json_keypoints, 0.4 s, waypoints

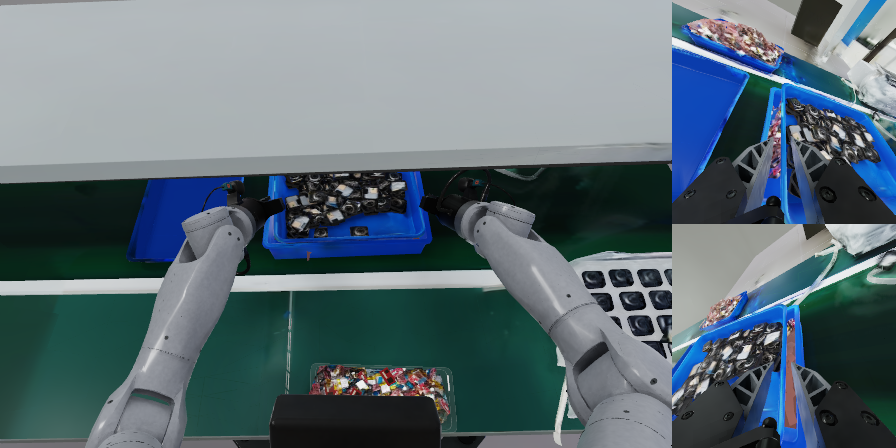R 655 -165 114, 74 37 -57, 8 -88 -47, 20. L 627 187 135, 78 -16 -60, 8 -93 36, 20. Camera -17 1 939, 59 4 -80, 2 -100 -3
{"right": {"points": [566.2, -209.7, 181.6, 653.0, -147.9, 122.9, 656.0, -182.8, 104.1]}, "left": {"points": [533.6, 206.6, 207.1, 629.1, 168.4, 142.1, 625.8, 205.6, 127.8]}}

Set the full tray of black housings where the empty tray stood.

{"right": {"points": [602.6, -193.3, 155.6, 688.7, -131.5, 96.1, 692.0, -165.8, 78.0]}, "left": {"points": [570.3, 197.9, 182.7, 665.8, 160.3, 117.6, 662.7, 196.0, 103.7]}}
